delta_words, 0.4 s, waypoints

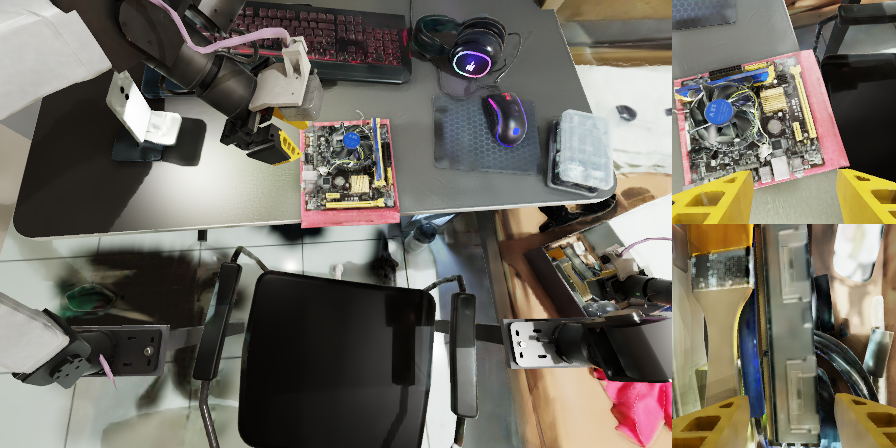R 720 820 84, -9 96 27, 92 -2 38, 44. L -54 366 235, 63 77 -10, -17 0 -99, 43. Camera 552, 0 96 28, 100 0 0

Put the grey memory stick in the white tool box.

R left 3 up 3 tipnear 1 tipleft 1 open 1 L right 0 tipaway 0 open 1
